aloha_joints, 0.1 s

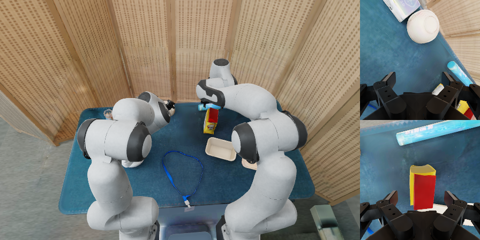R joints 7 15 4 -111 -2 126 -27, 600 -140 213, 0 -1 -100, -11 -99 1, 85. L joints 4 12 -19 -135 -42 170 -67, 587 119 162, 39 -27 -88, 64 -60 47, 85. Camera -176 32 1198, 57 1 -82, 1 -100 -1
[0.073, 0.204, -0.324, -2.353, -0.726, 2.965, -1.162, 1.00, 0.123, 0.270, 0.067, -1.936, -0.027, 2.203, -0.474, 1.00]

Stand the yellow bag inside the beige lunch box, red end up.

[0.072, 0.204, -0.323, -2.353, -0.726, 2.965, -1.162, 1.00, 0.125, 0.289, 0.063, -1.973, -0.027, 2.258, -0.441, 1.00]
